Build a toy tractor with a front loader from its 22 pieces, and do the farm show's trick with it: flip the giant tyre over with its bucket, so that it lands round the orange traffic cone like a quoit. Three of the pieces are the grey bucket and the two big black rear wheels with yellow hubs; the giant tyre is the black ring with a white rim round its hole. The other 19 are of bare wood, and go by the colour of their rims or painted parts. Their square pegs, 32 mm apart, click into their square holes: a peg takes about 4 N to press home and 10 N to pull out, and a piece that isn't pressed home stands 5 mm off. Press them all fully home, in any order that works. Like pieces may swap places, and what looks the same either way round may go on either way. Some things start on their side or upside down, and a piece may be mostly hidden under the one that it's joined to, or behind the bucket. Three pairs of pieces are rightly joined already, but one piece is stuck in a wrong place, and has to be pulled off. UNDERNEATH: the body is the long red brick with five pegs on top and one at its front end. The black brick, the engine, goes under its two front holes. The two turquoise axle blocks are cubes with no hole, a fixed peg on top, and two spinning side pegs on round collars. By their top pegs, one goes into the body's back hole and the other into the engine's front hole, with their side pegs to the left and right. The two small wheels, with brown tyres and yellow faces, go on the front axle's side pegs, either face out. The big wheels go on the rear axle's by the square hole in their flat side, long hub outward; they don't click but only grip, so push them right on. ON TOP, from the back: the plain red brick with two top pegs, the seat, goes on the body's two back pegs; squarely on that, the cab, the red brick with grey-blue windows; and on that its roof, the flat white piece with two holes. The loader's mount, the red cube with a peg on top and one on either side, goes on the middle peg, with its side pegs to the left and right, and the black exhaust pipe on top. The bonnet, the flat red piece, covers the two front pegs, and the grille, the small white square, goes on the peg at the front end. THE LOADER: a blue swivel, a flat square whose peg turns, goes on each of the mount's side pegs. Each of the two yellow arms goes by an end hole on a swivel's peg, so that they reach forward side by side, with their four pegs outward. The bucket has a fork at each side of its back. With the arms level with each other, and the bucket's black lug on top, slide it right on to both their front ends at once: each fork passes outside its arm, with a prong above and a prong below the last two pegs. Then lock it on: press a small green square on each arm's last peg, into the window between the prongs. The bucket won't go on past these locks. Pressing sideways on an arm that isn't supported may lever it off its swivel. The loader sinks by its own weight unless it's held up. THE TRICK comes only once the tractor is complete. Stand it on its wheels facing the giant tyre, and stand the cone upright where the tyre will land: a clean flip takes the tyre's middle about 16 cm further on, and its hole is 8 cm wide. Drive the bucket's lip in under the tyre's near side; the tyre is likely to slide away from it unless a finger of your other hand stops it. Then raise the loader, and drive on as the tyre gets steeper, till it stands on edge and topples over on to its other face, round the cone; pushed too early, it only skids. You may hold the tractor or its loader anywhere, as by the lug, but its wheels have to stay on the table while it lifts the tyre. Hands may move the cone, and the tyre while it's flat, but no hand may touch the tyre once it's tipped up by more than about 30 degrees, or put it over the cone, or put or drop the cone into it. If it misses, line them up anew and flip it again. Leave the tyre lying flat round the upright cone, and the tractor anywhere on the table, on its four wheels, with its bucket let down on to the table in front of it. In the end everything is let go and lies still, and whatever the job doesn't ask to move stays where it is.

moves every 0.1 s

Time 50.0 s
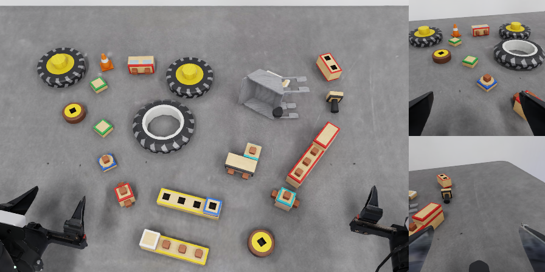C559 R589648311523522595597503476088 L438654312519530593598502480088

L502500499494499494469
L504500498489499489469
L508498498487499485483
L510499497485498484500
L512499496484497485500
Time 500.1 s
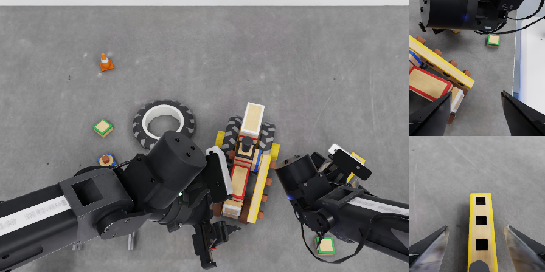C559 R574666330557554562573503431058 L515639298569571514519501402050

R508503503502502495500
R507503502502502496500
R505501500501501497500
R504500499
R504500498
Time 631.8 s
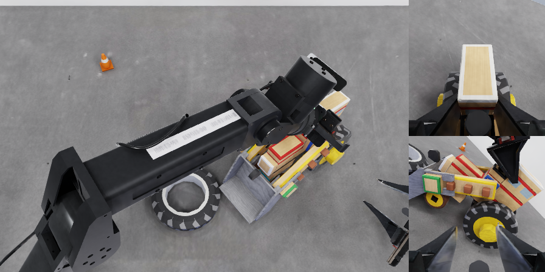C559 R574644310434527570551448568039 L558639346561564547561500421031

R504492490501503502500 L513456482508519489490
R500496495 L513458483509519488490
R499498499 L512462486510519487490
R499498500 L512464488510518486490
R499498500 L511462495510512487490
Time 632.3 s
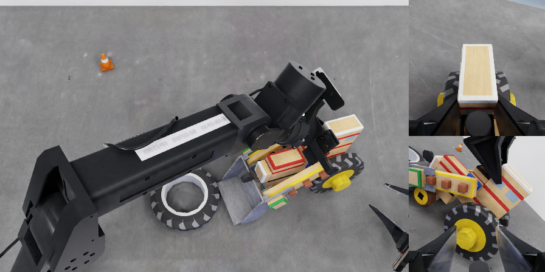C559 R575642308436526572553447566039 L560639334575562524533497406031

L512465498509510486490
L511469498508510486490
L511470497507510487490
L510472497506509489490
L509474498506506489490
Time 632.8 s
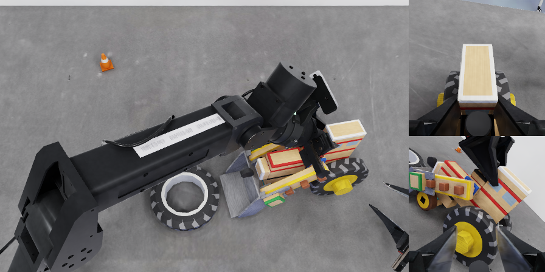C559 R575642308436525572554448566039 L561640333580558517523498403031

L509477500506504490490
L508479501505502491490
L507481501504502492490
L507481501504501492490
L506481501504501493490
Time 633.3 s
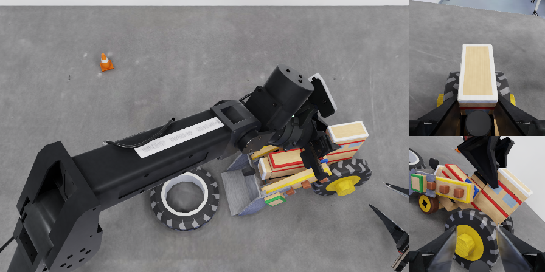C559 R575642308436525572554448566039 L562640332582554516520499402031

L506481502504501493490
L505481502503501494490
L506481501503501494490
L506481501503501494490
L505482501503501494490
L505483502503501494490
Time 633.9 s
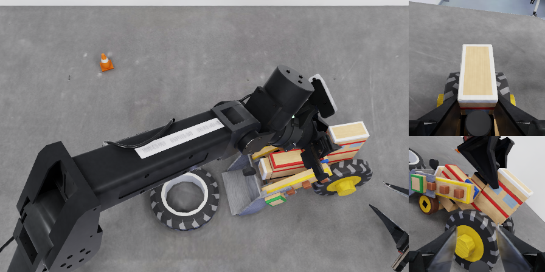C559 R575642308436525572554448566039 L562640332583554516520499402031

L505484502503501495490
L503486502503500496490
L502489502502499497490
L501491502
L500493502
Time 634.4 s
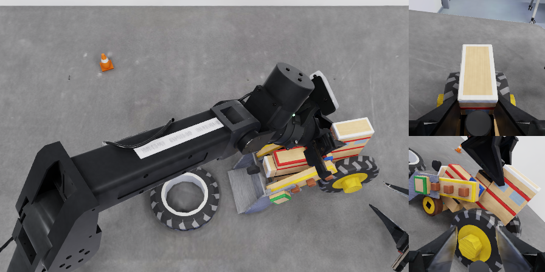C559 R575642308436525572554448566039 L563637332585550516519500402031

L500496501
hold
hold
hold
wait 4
L501504501500500502490
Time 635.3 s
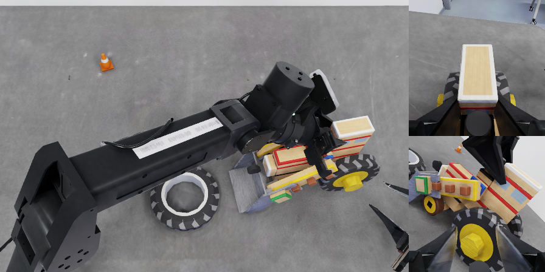C559 R575642308436525572554448566039 L563636333585550517520500402031

L501508501500500504490
L501511501499501505490
L499518500498501505490
L498522498498500504490
L499519498498500503490
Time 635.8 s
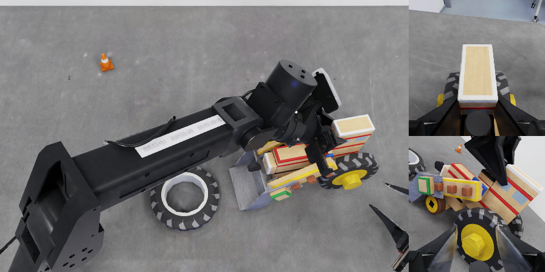C559 R575642308436525572554448566039 L564637334584551518520501402031

L499516499
L500515499
L500515499
L499514499
L499514499
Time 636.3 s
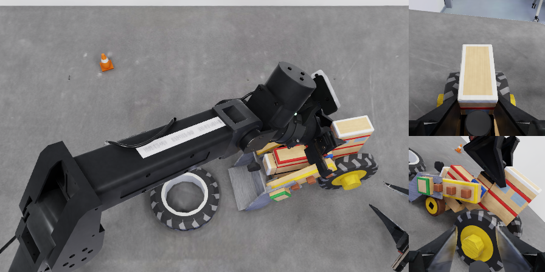C559 R575642308436525572554448566039 L564638334584551518520502402031

L499514499499501503490
L499513499499501503490
L499513499498500503490
L499511498
L498508499
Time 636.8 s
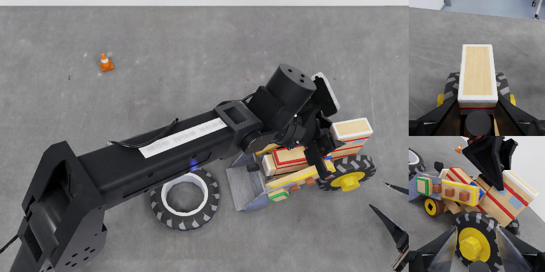C559 R575642308436525572554448566039 L564639334584552518520502402031

L498506499
L499506499
L499506499
L498506499
L498505499
L499505499
L499505499
L499504499
L499503500
L499502500
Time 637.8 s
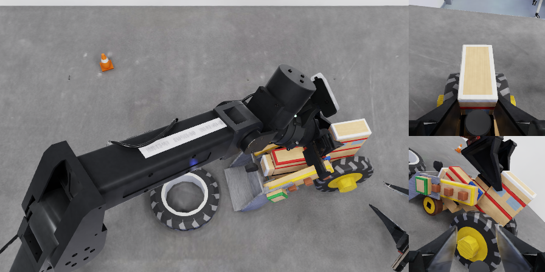C559 R575642308436525572554448566039 L563640334583553518520501402031

L500502499
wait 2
L500501500500501500521
L500501500500501500521
L500501499500500500517
hold
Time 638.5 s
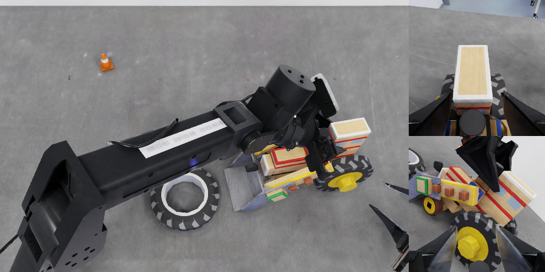C559 R575642308436525572554448566039 L564640333584552517519501402051

L499501502
hold
hold
hold
hold
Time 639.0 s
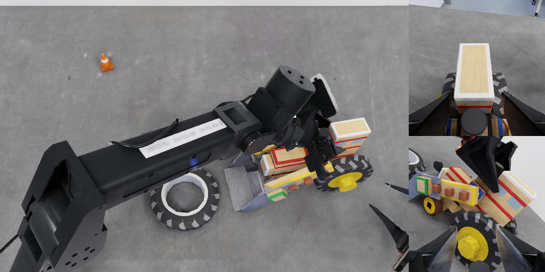C559 R575642308436525572554448566039 L563640334583553518520501402051

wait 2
L494497499
L489493498
L486490496
L486488495
L482488496
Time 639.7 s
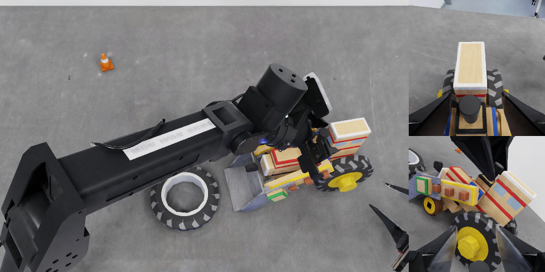C559 R575642308436525572554448566039 L559637332583553518520502402051

L479488495
L471488498499498501490
L465489501499495501490
L467491503499494501495
L468496509499493502500
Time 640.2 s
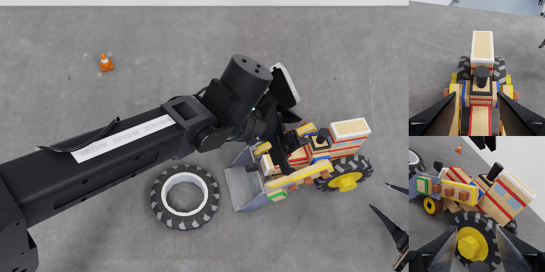C559 R575642308436525572554448566039 L545631332581553523526502403042

L466502512498492502500
L463505515498491502500
L463504516499491502500
L465503517500492501500
L466503517500493501500
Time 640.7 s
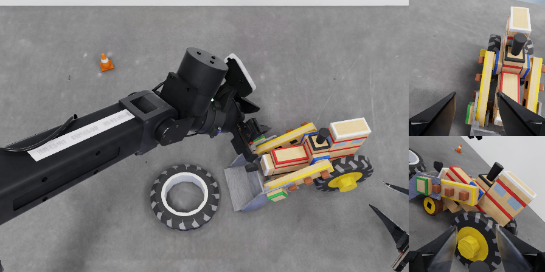C559 R575642308436525572554448566039 L529633339576557531537501407042

L466504517499493501500
L466504517499493501500
L467505516499494501500
L467506516499494501500
L467506515499494500500
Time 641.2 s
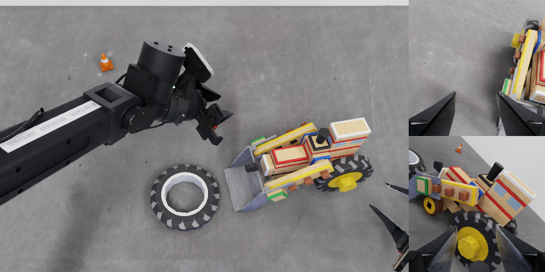C559 R575642308436525572554448566039 L511637349569560541550501414042

L468506516499494500500
L469505516500495500500
L469506517500495500500
L469506517500495501500
L469506517500495501500
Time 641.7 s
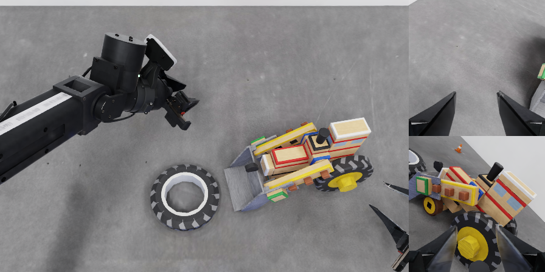C559 R575642308436525572554448566039 L497640358564561547559501419042

L469509517499495500500
L469511517498494500500
L469511517498494501500
L470509517499495501500
L470509518499495500500
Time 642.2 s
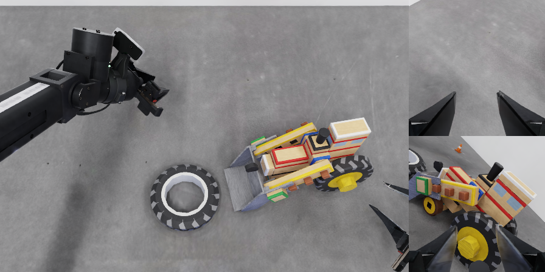C559 R575642308436525572554448566039 L479645368556563554568502427042

L470509518499495500500
L471509518499494500500
L471509519499494500500
L471509520499494500500
L471510520499494500500
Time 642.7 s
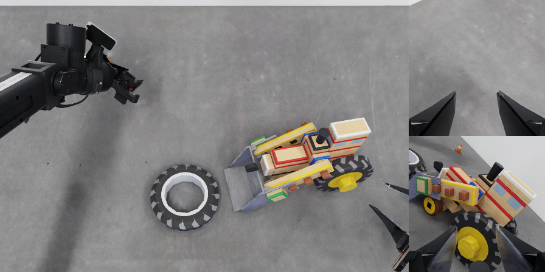C559 R575642308436525572554448566039 L466650377549565558576501435042

L471510519499494500500
L471510520499494501500
L471511521499494501500
L471512520498494501500
L471514520497493501500
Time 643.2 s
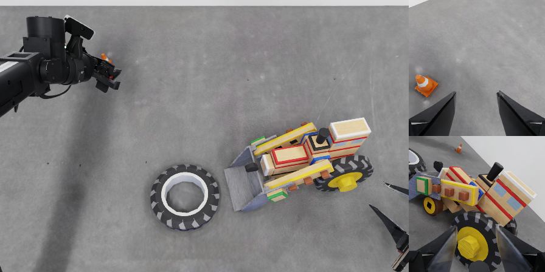C559 R575642308436525572554448566039 L450655389541566563583502444042

L472515520497492501500
L473515520498492500500
L483511511498495500500
L487510511498495500500
L489510513498495500500
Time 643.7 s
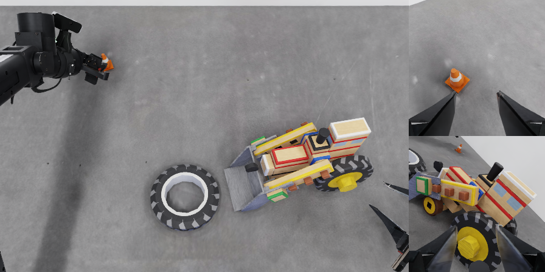C559 R575642308436525572554448566039 L441660396534568565587502451042

L488512512498495500500
L488511509498495500500
L490508508498495499500
L494506505498497499500
L497507504
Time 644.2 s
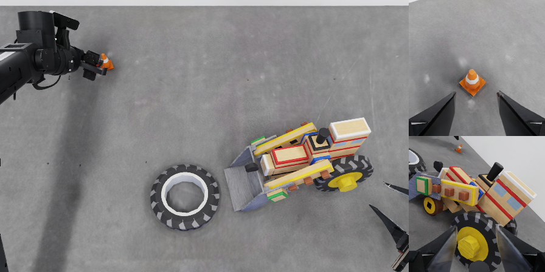C559 R575642308436525572554448566039 L437663401530569566590502457042

L499508504498498500500
L499509504499497500500
L500508504
L500507506499498499500
L500505504
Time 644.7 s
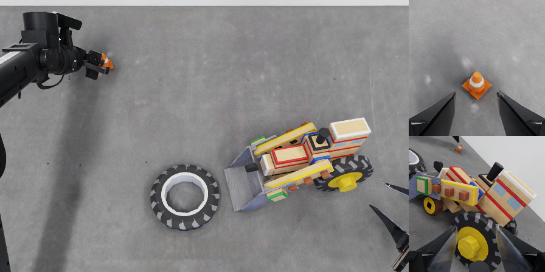C559 R575642308436525572554448566039 L436666404528569566591502460042

L500504501
L500503499
L501503499
L501503499
L500503499
L500503499
hold
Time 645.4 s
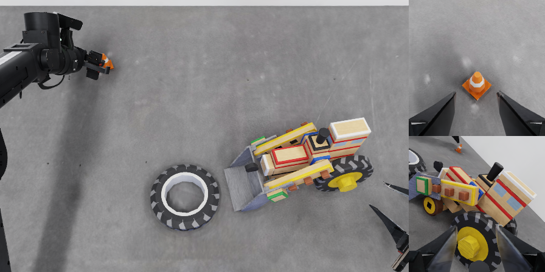C559 R575642308436525572554448566039 L437667404528570566592501460042

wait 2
L502505504
L503509507
L503508506
L503505506
L503503507
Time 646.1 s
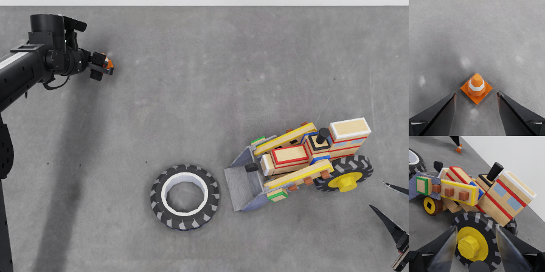C559 R575642308436525572554448566039 L438670406528570565592500460042

L503504507
L502504507
L502503507
L502504506
L502503504
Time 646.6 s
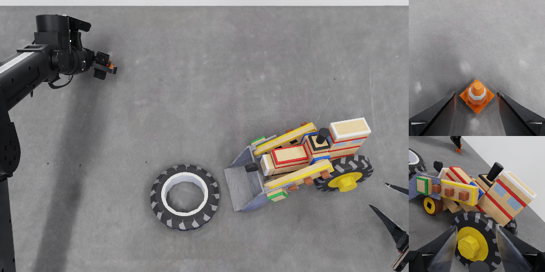C559 R575642308436525572554448566039 L439673409528570565592500460042

L501501503501500500460
L501499502501500500460
L500499502501500500473
L500499501501500500483
L500499501501500501483
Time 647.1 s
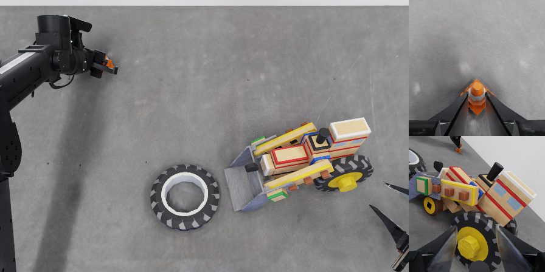C559 R575642308436525572554448566039 L439673409528570566592501460017

L500499501501500500483
hold
hold
hold
hold
L500492500
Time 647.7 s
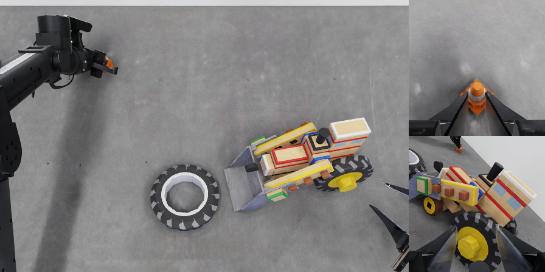C559 R575642308436525572554448566039 L439673409528570566592501460017

L500484499
L502476486
L503468474501502500490
L505472468501503500490
L506482466501503500490
